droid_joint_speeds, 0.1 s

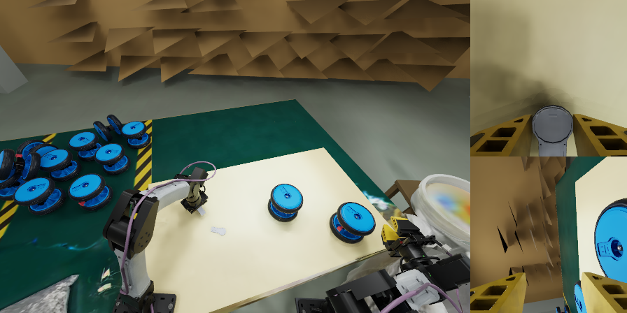R joints -73 64 33 1 -72 63, 226 -506 224, 99 3 -15, -15 2 -99, 44. L joints -19 111 72 -40 -5 -63, 371 193 29, 21 1 -98, 68 -72 14, 31. Camera -71 19 842, 68 1 -73, 3 -100 2

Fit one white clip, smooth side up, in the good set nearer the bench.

[0.00, 0.00, 0.00, 0.00, 0.00, 0.00, 0.55, 0.04, -0.35, -0.44, 0.67, 0.57, 1.05, 0.71]
